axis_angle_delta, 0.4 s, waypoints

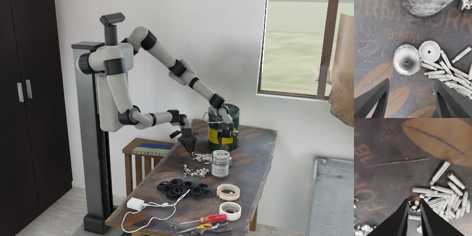R 337 148 48, 21 2 -98, 30 95 8, 14. L 523 162 87, 3 -21 -98, -99 -13 -1, 55. Camera 908 -1658 924, -32 88 -34, 94 34 0

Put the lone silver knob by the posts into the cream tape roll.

right position: 3.0 -10.3 4.3; rotation: 0.30 -0.33 -0.90 12.7; gripper: 0.0
left position: -4.6 1.3 10.9; rotation: 0.03 -0.03 -1.00 1.1; gripper: 5.6
